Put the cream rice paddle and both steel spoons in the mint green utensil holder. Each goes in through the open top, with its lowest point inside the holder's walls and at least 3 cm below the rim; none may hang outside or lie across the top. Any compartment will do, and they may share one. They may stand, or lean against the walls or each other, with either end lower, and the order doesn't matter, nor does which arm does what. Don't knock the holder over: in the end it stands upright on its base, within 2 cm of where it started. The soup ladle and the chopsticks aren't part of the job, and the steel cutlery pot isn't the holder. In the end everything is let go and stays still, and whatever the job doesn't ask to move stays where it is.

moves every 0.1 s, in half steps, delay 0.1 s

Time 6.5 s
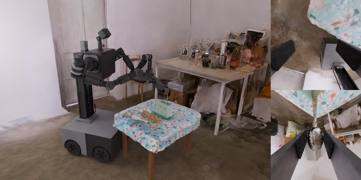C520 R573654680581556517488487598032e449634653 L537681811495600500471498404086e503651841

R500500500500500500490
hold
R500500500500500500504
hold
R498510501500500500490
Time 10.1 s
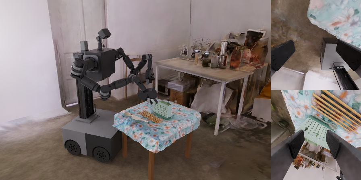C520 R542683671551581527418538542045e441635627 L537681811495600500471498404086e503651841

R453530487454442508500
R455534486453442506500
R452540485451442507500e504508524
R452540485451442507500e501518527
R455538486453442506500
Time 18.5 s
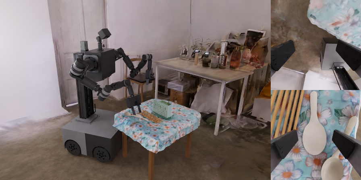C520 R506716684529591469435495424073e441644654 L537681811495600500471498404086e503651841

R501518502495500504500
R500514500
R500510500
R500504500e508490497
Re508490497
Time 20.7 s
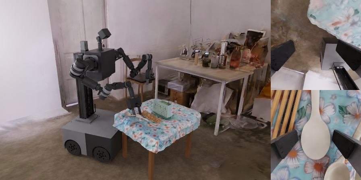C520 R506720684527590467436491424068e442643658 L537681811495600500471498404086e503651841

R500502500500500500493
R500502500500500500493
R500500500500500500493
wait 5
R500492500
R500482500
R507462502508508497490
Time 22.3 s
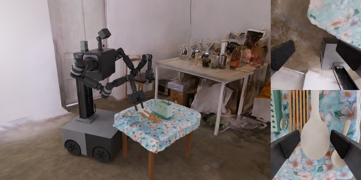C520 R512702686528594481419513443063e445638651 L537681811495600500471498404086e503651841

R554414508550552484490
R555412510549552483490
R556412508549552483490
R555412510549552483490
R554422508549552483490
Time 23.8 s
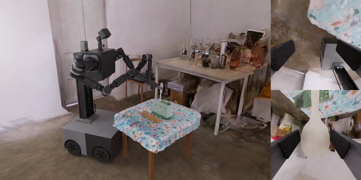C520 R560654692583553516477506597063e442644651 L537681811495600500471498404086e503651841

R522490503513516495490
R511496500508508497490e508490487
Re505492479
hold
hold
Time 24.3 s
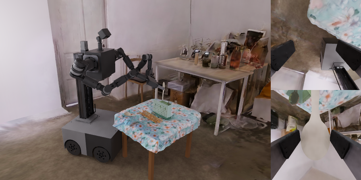C520 R564653693587549511489496599063e443643654 L537681811495600500471498404086e503651841

hold
hold
hold
R498510501
R496522501499498503490
R496546501e496502482
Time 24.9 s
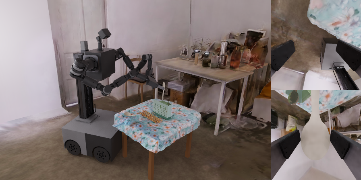C520 R564653693587549512488497599063e442644654 L537681811495600500471498404086e503651841

R497564499499500504490e493508479
R496584495
R497592499
R497586499
R497572499e492508494
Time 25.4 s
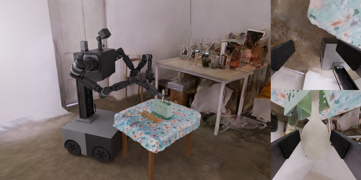C520 R563673694585551512488497599063e439647652 L537681811495600500471498404086e503651841

R498550501e500500489
R500530500
R499516498498500501514
R500508500498500501512
hold
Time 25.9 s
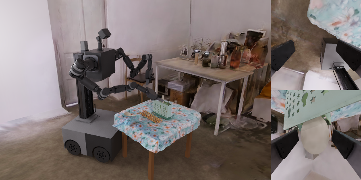C520 R563683693585551512488497599073e438649651 L537681811495600500471498404086e503651841

Re504494488
Re505494490
hold
hold
hold
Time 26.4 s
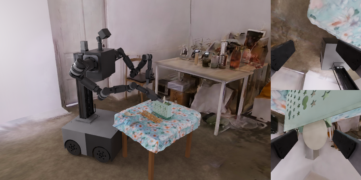C520 R563684693585551512488497599074e438648651 L537681811495600500471498404086e503651841

hold
hold
hold
hold
R491496499 L499504485499502496495
R482490496 L497508469495504493495
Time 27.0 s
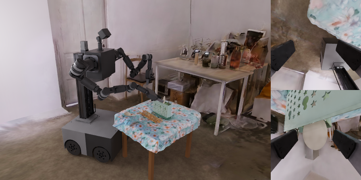C520 R562683694585551512487498599074e438649650 L537682810496600500470499404084e502652841

R466476493 L495516438491506486489
R449472488 L494524413488510479490e482520496
R429468481e467520444 L493532390484514474487e476526492
R415462475e458524441 L491534378484514472489
R403464467 L487534369483516470487
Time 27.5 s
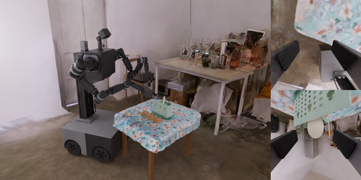C520 R549675691585551512487497599074e432653641 L536687789514598489461495408065e497657838

R399462468 L488536371483516470489
R399462466 L490534372483516470487
R400466463 L490532372483516470490
R409470465e442526480 L489534368480514469487
R423474470e449524495 L490532370481514471489
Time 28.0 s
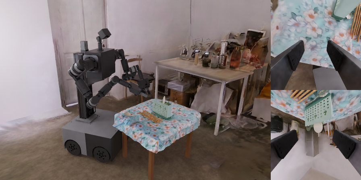C520 R522665682585551512487497599074e418659629 L534696753538587470446494416042e486666830

R446482481 L489534374483516470486
R467486491 L490534372483516470489e431526457
R483496495 L493536379484514474490e429522449
R495500498 L493536386485512476493
Re493510515 L504532411489510481500
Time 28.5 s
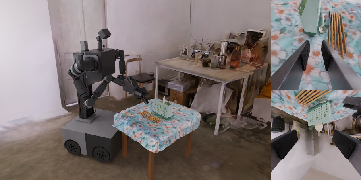C520 R511661679585551512487497599074e410663628 L531706719553568450433498425021e472671820

Re492512520 L508530433493508487500
L509520461496502495500e484498472
L510512481e484500480
L506508494
hold
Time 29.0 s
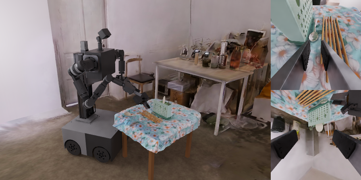C520 R511662678585551512488497599074e409664630 L533712706557562445431500428020e469670813

hold
hold
hold
hold
L507500495496502495500
L513502489490502491500
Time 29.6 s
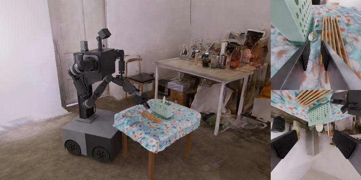C520 R511661678585551512488497599074e409664630 L533712706557561445430500428020e469670813

L525504481483502483500
L535506473477504478500
L542504462479506476500
L547512460482504479500
L543512461488504485500e569460463
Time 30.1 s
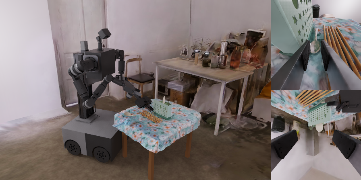C520 R511661678585551512488497599074e409664630 L542715699564541435429499430020e469669811

L538508457494504489500e585446453
L529510468501504491500
L523512481
L510514488
L504520499
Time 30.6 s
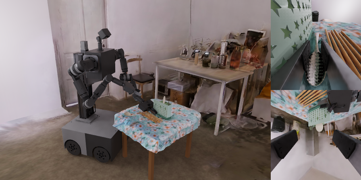C520 R511661678585551512488497599074e409664630 L550719692565534432428500431020e483658800

L501512496
L499508496
L499504496500500500479e500490489
L499502498501500502479
L498504501499500503489
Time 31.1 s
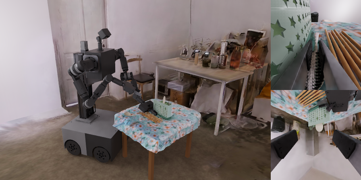C520 R511661678585551512488497599074e409664630 L551719691565533432428501431012e485652793

L498504501500500500489
L500502500500500500489
hold
hold
hold
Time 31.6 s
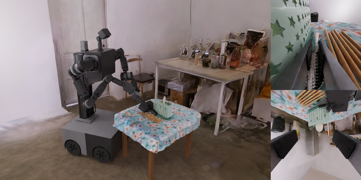C520 R511661678585551512488497599074e409664630 L551719690565532432427501431011e486651792

hold
hold
hold
hold
L497500503
L498496505
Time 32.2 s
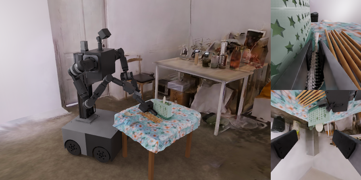C520 R511661678585551512488497599074e409664630 L550719690565532431427501431011e485652793

L491498516
L485490518
L475494532
L467494539e449556565
L464502547e446548562
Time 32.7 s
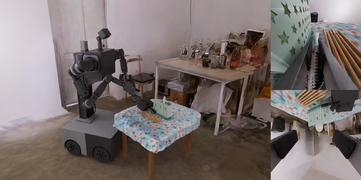C520 R511661678585551512488497599074e409664630 L546717695565533431427501432011e480663807

L461506552
L460502548
L461500546
L470504536
L476506528
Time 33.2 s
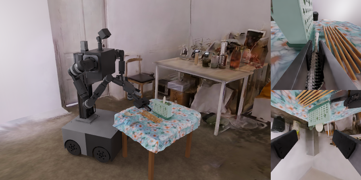C520 R511661678585551512488497599074e409664630 L536717707565534432427500431011e468672822

L485506518
L493506509
L497502503500500500514
L497500503500500500509
L495492504503500503500
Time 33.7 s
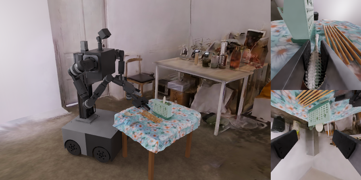C520 R511661678585551512488497599074e409664630 L534717711565533432428501431020e466674826

L495484504
L493484509511500513508
L491480512523502522508
L483488510532502537512
L481494511543504544509e561476451
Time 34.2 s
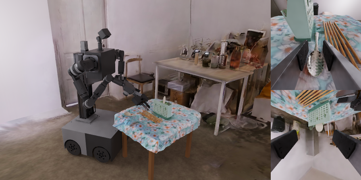C520 R511661678585551512488497599074e409664630 L532713713560550437427502432031e467673825

L480494509546506545511e555466423
L483496510541504545509
L490492508533504533500
L490490501523502524500
L496494499515502514500
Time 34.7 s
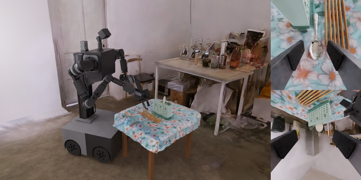C520 R511661678585551512488497599074e409664630 L529712716533586461424500435046e482664810

L499496498506502506500
hold
hold
hold
hold
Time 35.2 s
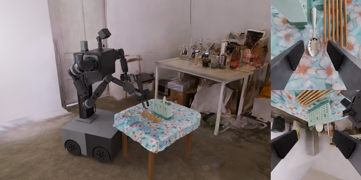C520 R511661678585551512488497599074e409664630 L528712716529589465424499435046e484660805

L503504501
L504508501
L504516501501498497500
L504522501
L506522498
L502520499
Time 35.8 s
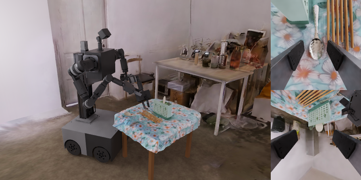C520 R511661678585551512488497599074e409664630 L530715716530589466424501435046e484660805

L502512499498498501479e508498506
L500508500498498501479e508498506
L499504503500500500492
L501500502501500502493
L500500500501498502493
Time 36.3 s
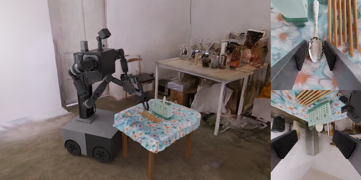C520 R511661678585551512488497599074e409664630 L530718716530589465424500435032e485661806

hold
hold
hold
L495494498
L490488495
L481474490501504497490
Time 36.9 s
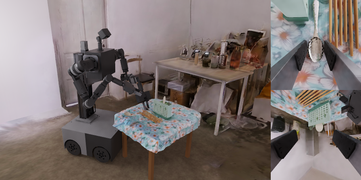C520 R511661678585551512488497599074e409664630 L529718716530589466425500434032e485660805

L476462485504508494490
L479450482510520488490
L484442480515532482490
L496434478522544473490
L503432480527554467490
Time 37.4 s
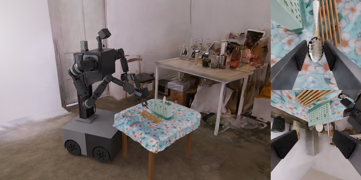C520 R511661678585551512488497599074e409664630 L524706712534589469414515450032e487656801

L510432481528556467490e516464469
L511434483530556466490e508468468
L508434480528556465490
L510432480528556465490
L510432481530556464490
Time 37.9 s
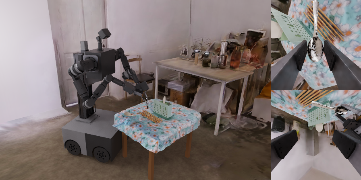C520 R511661678585551512488497599074e409664630 L526688707546584472414550509032e492647793

L508432480528556467490
L508434480528556467490
L510432481530558464490
L516442486528556467490
L521450488528556467490
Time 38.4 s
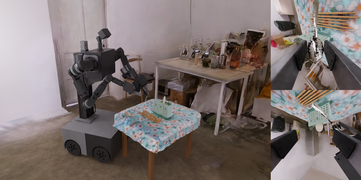C520 R511661678585551512488497599074e409664630 L528671702555576466454561564032e493642789

L528460494528556465490
L536470500528556465490
L542476504530556466490
L544478505530556466490
L545478507528556467490e538490546
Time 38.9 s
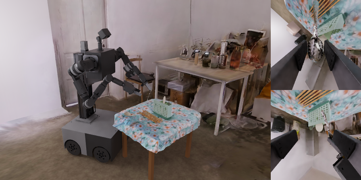C520 R511661678585551512488497599074e409664630 L537661701557568455517544588032e501639796

L545480507528556467490e533492544
L543482506528556467490
L545478507528556465490
L541482507525548470490
L534484505523542475490e514488521
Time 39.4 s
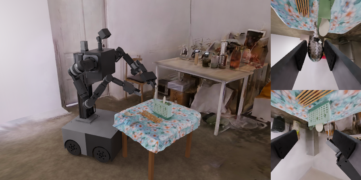C520 R511661678585551512488497599074e409664630 L549656703551565444570506571032e512633808

L523488505515530482490e496512508
L513494502507518491490
L506496500504508494490
Le497506497
Le494508496
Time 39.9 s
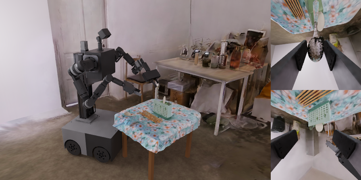C520 R511661678585551512488497599074e409664630 L553654704547565440583490555032e514631811

hold
hold
hold
L500512500
L500522500499500503490
L499546503e472548499
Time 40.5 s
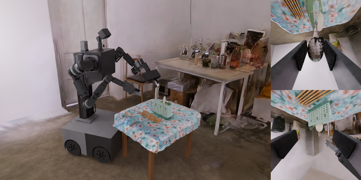C520 R511661678585551512488497599074e409664630 L553655704547565440583490555032e512633811

L499566503e464562500
L496588501
L498594501
L498582501
L499574503e465542504
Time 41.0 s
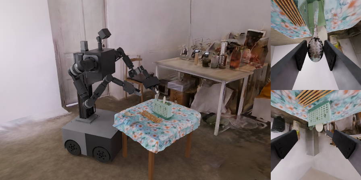C520 R511661678585551512488497599074e409664630 L553674704547565440583491554032e506645813

L500550500e470534498
L498534501
L500516500500500500514
L500508500500500500512
L500504500
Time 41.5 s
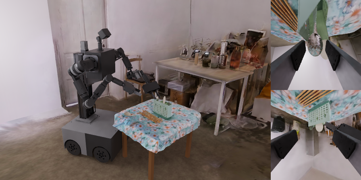C520 R511661678585551512488497599074e409664630 L553684704547565440583491554042e501651814

hold
hold
hold
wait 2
L494494508
L490486514
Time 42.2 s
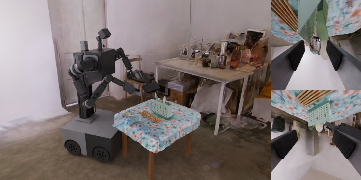C520 R511661678585551512488497599074e409664630 L553684704546565440583491554044e501651814

L479470524
L471462538
L462452549
L454446561e490518531
L457452558e487520524
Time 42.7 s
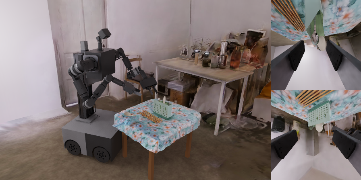C520 R511661678585551512488497599074e409664630 L545674714547565440583490555044e501653820

L461460550
L472472535
L483484523
L491492512
hold
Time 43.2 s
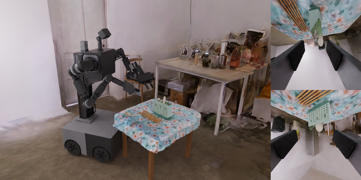C520 R511661678585551512488497599074e409664630 L537666724547565440583490554044e500655825

hold
hold
hold
hold
hold
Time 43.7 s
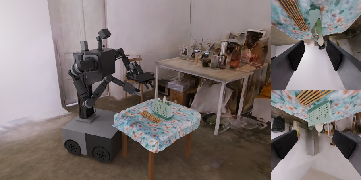C520 R511661678585551512488497599074e409664630 L537665724547565440583491555044e500655825

hold
hold
hold
hold
hold
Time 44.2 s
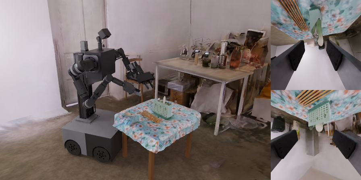C520 R511661678585551512488497599074e409664630 L537665724547565440583491555044e500655825

hold
hold
hold
hold
hold
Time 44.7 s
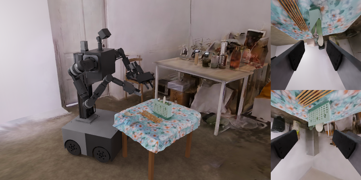C520 R511661678585551512488497599074e409664630 L537665724547565440583491555044e500655825

done
